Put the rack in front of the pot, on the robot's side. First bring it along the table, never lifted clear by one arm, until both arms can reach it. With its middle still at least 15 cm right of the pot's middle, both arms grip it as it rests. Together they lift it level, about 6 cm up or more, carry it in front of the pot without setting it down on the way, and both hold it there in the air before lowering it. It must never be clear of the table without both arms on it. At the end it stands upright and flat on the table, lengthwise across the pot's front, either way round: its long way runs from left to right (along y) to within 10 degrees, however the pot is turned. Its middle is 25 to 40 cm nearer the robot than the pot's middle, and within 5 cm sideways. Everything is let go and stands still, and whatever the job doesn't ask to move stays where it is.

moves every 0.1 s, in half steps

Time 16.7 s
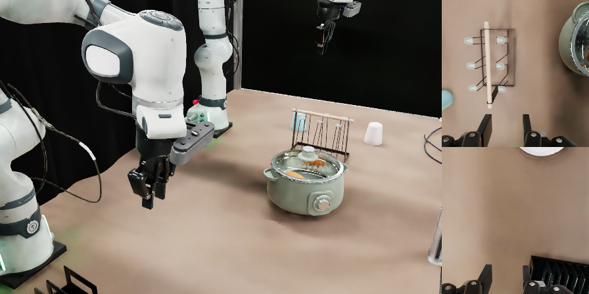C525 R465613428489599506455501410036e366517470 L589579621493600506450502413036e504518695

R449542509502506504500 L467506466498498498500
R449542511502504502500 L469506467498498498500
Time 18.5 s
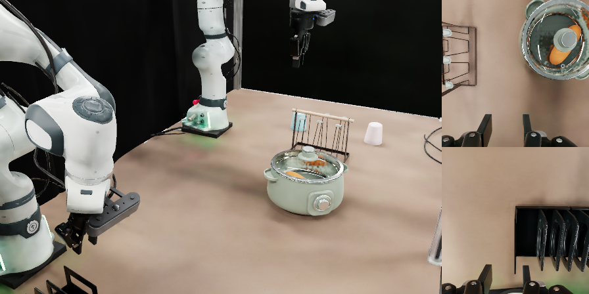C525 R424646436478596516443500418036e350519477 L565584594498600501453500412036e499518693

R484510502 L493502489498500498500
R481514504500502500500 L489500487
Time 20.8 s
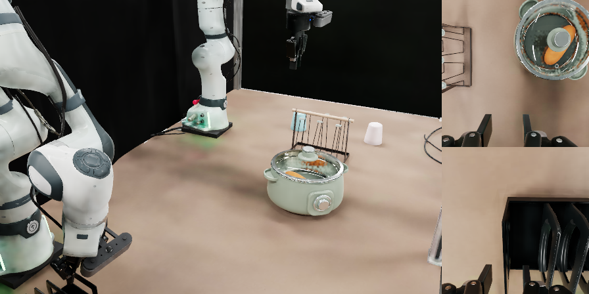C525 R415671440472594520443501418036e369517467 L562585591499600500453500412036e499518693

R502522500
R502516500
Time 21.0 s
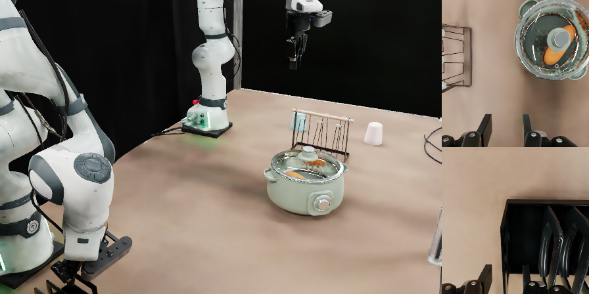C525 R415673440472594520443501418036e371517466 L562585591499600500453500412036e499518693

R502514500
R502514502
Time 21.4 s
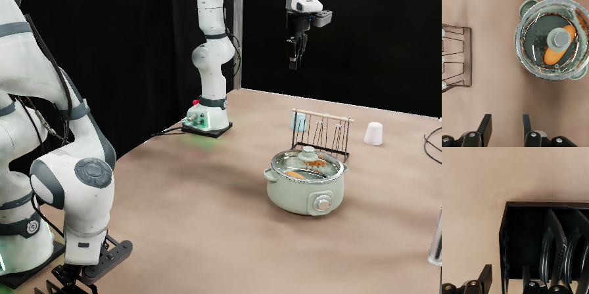C525 R415676440472594520443501418035e374517464 L562585591499600500453500412036e499518693

R502504500500502500464
R502502500500500500467
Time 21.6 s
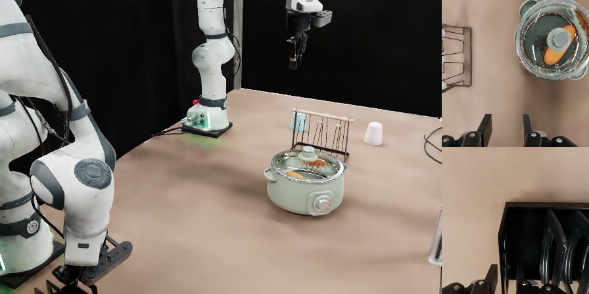C525 R415676440472594520443501418019e374517464 L562585591499600500453500412036e499518693

R502502500500500500477
R502502502500500500486
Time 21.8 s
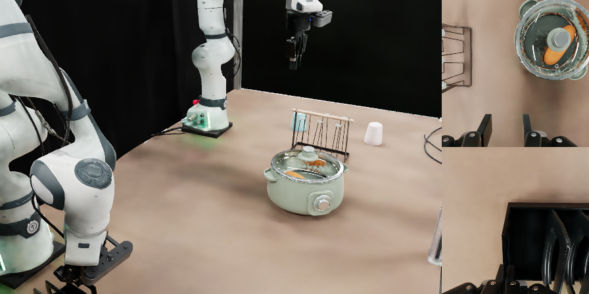C525 R416676440472594520443501418004e374517464 L562585591499600500453500412036e499518693

hold
hold
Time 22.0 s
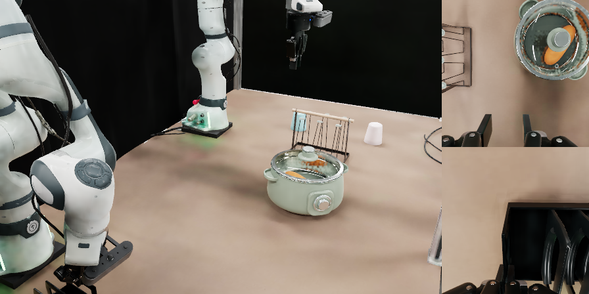C525 R416676440472594520443501418004e374517464 L562585591499600500453500412036e499518693

R500492500
R500486500502500498496
R505484509
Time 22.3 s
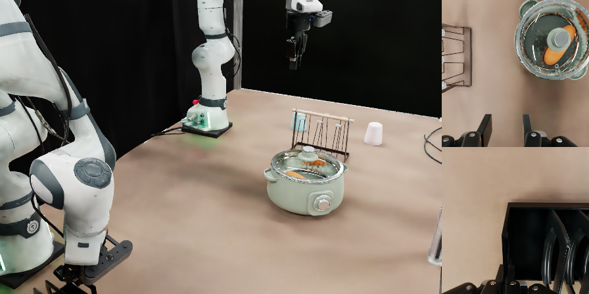C525 R416675440472594521443501418004e373517465 L562585591499600500453500412036e499518693

R508486515
R519492532
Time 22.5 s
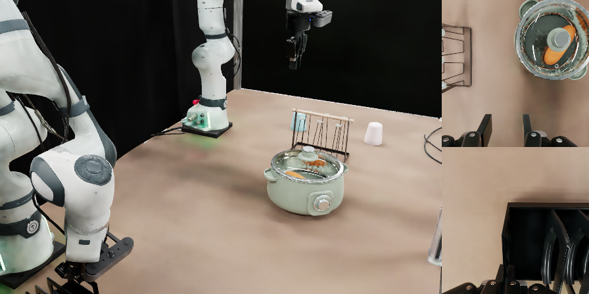C525 R416674441473594521443502418004e372517465 L562585591499600500453500412036e499518693

R524496541
R533494554502498500496
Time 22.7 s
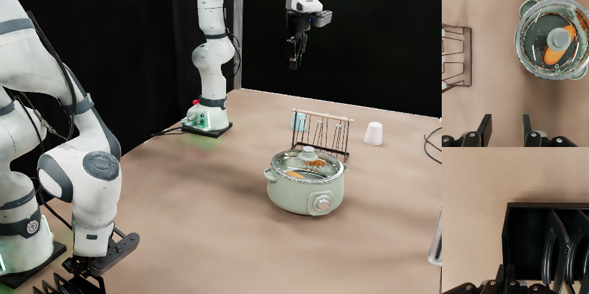C525 R420674446472594521443502418005e373517466 L562585591499600500453500412036e499518693

R536496558
R540496560
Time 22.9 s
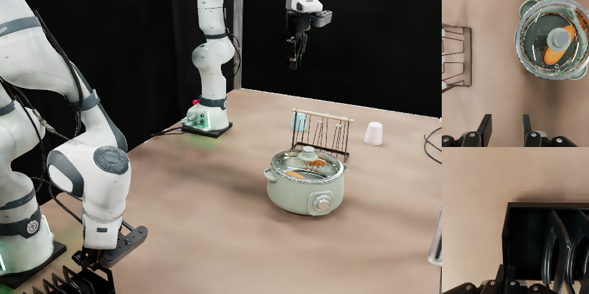C525 R423674452472594521444502417005e374517467 L562585591499600500453500412036e499518693

R538498560
R536498558500498500496
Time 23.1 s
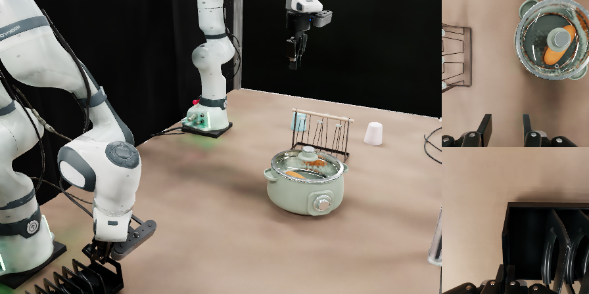C525 R427674458472594521444502417005e376517467 L562585591499600500453500412036e499518693

R538496560
R540496560
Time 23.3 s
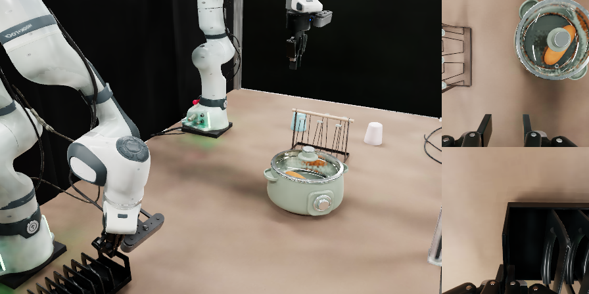C525 R431673464472594521444502417005e378517468 L562585591499600500453500412036e499518693

R538498560
R536498558500498500496
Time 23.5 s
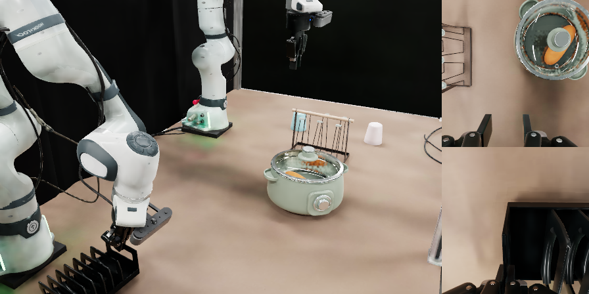C525 R434674470472594521445502417005e380517469 L562585591499600500453500412036e499518693

R538498558
R540496560
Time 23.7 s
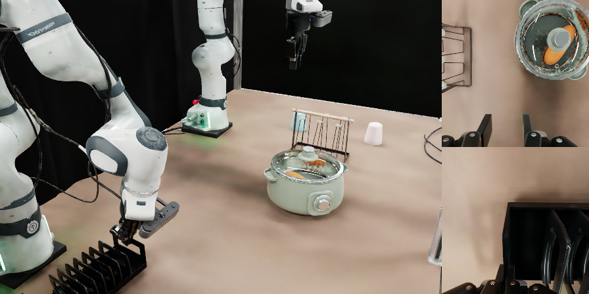C525 R438673476472594521445502416005e383518470 L562585591499600500453500412036e499518693

R538498560
R536498560502498500496
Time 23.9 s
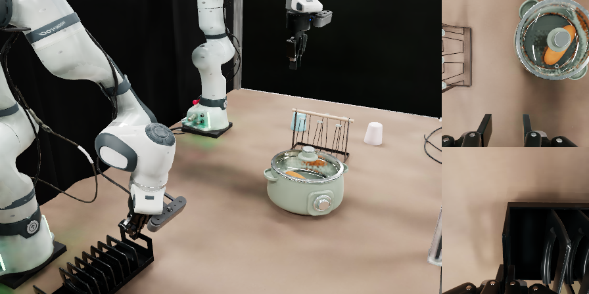C525 R441674481472594521445502416005e385518471 L562585591499600500453500412036e499518693

R538496560
R538496560
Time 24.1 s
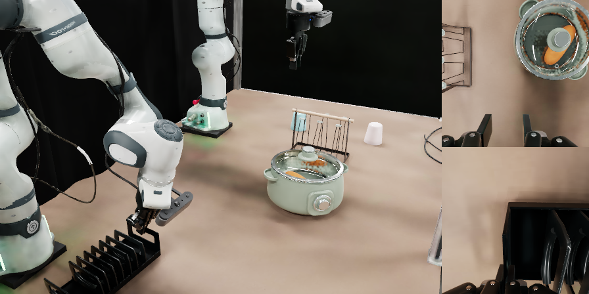C525 R446674488472594521446502416005e389519472 L562585591499600500453500412036e499518693

R536496562
R536496562500498500496
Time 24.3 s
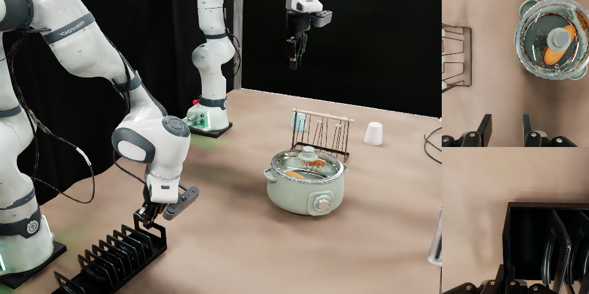C525 R449674495472594521446502416005e391520473 L562585591499600500453500412036e499518693

R538496560
R538496560
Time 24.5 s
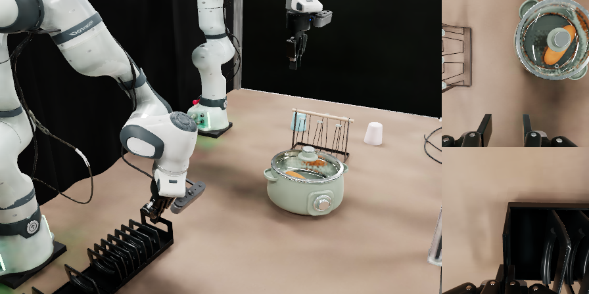C525 R453674501472594520447502415005e395521475 L562585591499600500453500412036e499518693

R534496560
R534496562500498500496
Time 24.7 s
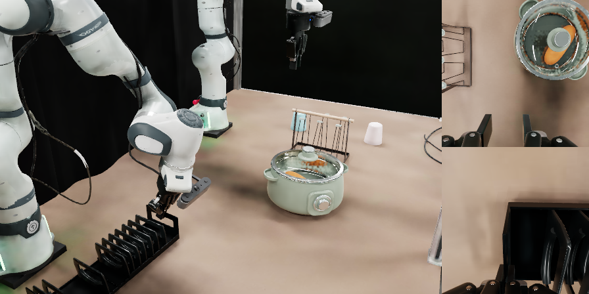C525 R456674505472594520447502415005e397522475 L562585591499600500453500412036e499518693

R536494562
R536494560
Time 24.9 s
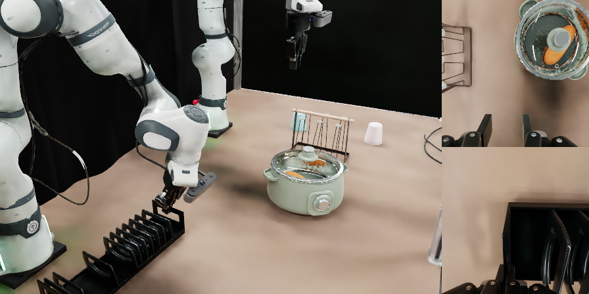C525 R460674513472594520447502415005e401523477 L562585591499600500453500412036e499518693

R536494558500498500496
R536496560
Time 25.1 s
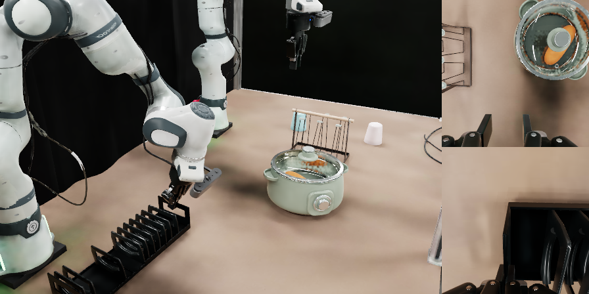C525 R464674519472594520448502415005e404525479 L562585591499600500453500412036e499518693

R536496560
R536496560500498502496
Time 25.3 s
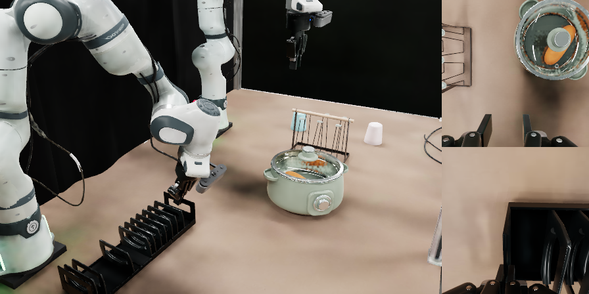C525 R467674524472594520448502415005e407526480 L562585591499600500453500412036e499518693

R536494560
R536494560500496500496
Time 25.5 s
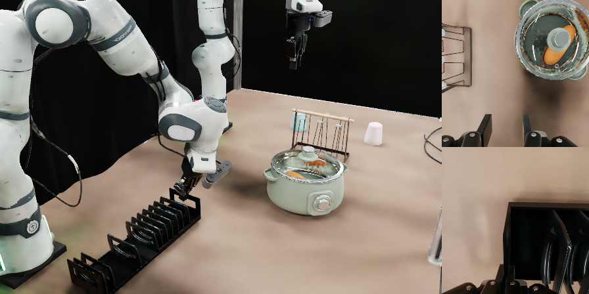C525 R470674530471594520449502414005e410528481 L562585591499600500453500412036e499518693

R534494560
R534494560
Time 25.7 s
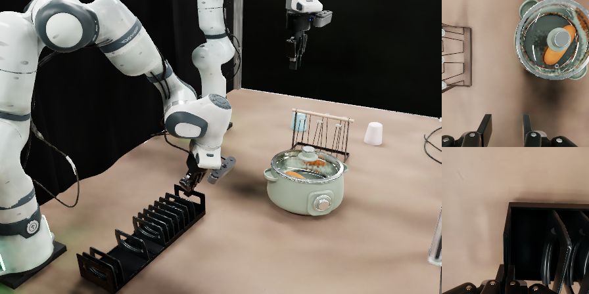C525 R474674538471594519450502414005e414531484 L562585591499600500453500412036e499518693

R536492562
R536492562500498500496
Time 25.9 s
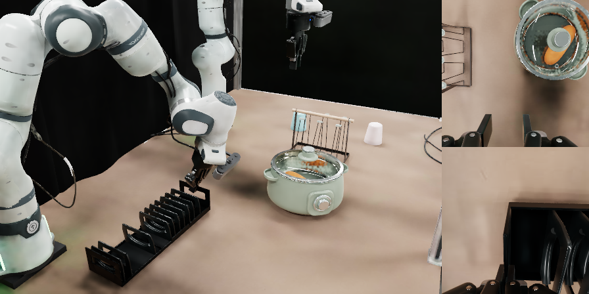C525 R478674544471594519450502414005e417534486 L562585591499600500453500412036e499518693

R534494560
R534494560500496502496
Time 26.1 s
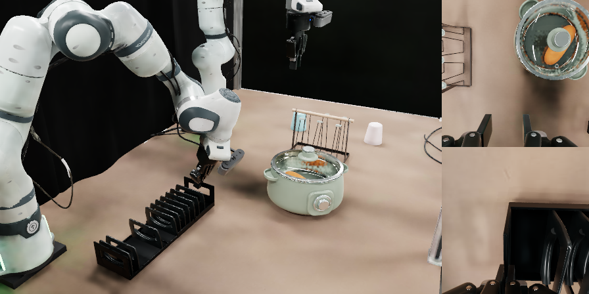C525 R481674550471594519451502413005e420536488 L562585591499600500453500412036e499518693

R536494560
R536492560
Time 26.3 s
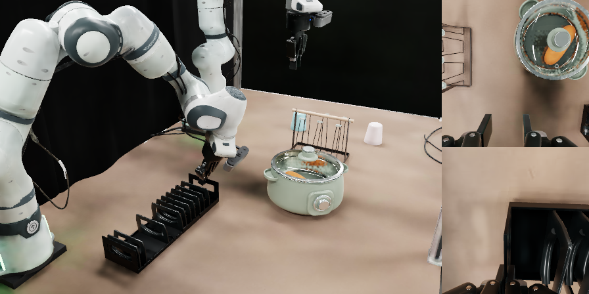C525 R485674556470594519451502413005e423540490 L562585591499600500453500412036e499518693

R531492553
R520492536
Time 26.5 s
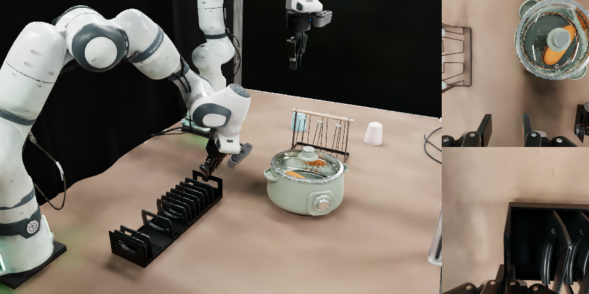C525 R488674561470594519451502413005e425543492 L562585591499600500453500412036e499518693

R517492528
R518494524500498500496
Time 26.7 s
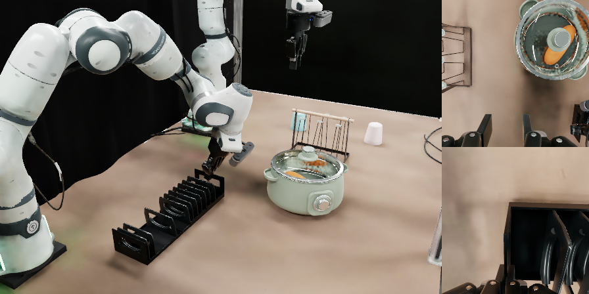C525 R489674564470594519452502413004e426544494 L562585591499600500453500412036e499518693

R515494528
R514494524
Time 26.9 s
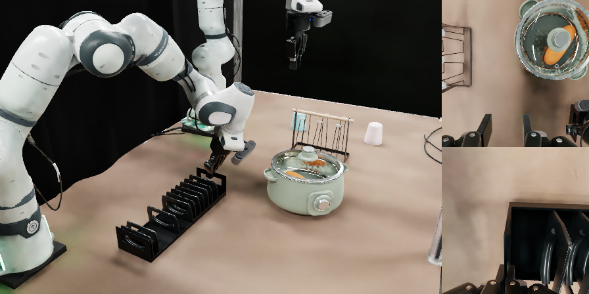C525 R490674566470594519452502412004e428546495 L562585591499600500453500412036e499518693

R510494517
R509492513
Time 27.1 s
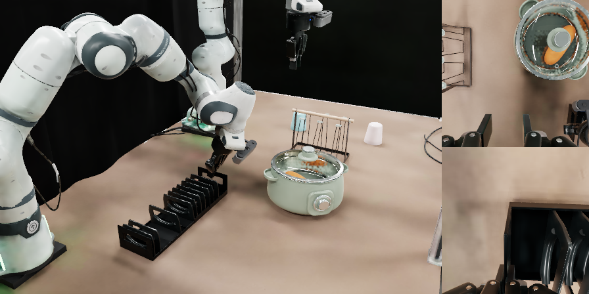C525 R491674568470594519452502412004e428547496 L562585591499600500453500412036e499518693

R507496513
R509498513498498500496
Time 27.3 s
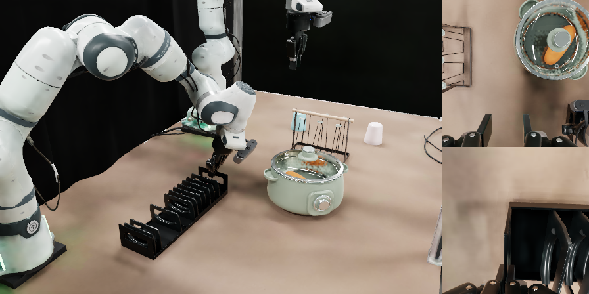C525 R492675569470594518452502412004e429548496 L562585591499600500453500412036e499518693

R509500513
R507498511
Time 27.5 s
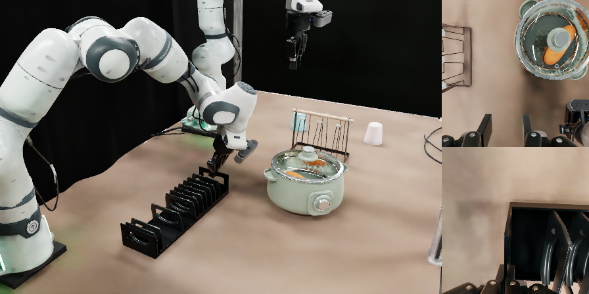C525 R492676570470594517453501412004e429549497 L562585591499600500453500412036e499518693

R504494504
R502492500
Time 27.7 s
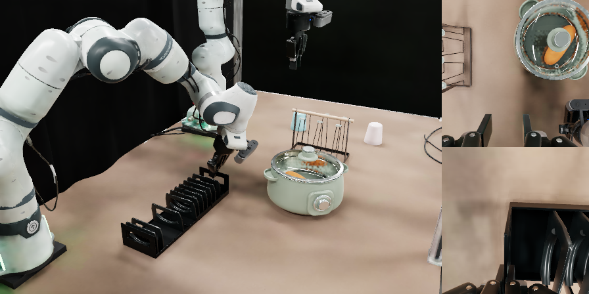C525 R493676570470594517453501412004e430550497 L562585591499600500453500412036e499518693

R502492500
R502492500
R502492500
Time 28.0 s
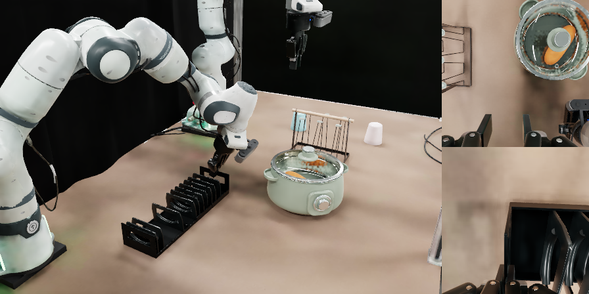C525 R493675570470594518453501412004e430550497 L562585591499600500453500412036e499518693

R500496500
hold
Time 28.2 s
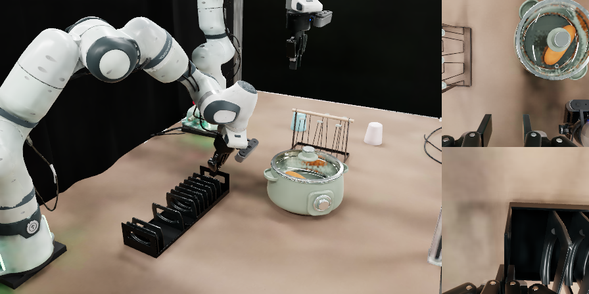C525 R493675570470594518453501412004e429549497 L562585591499600500453500412036e499518693

hold
hold
R498500500500500502524 L496502498
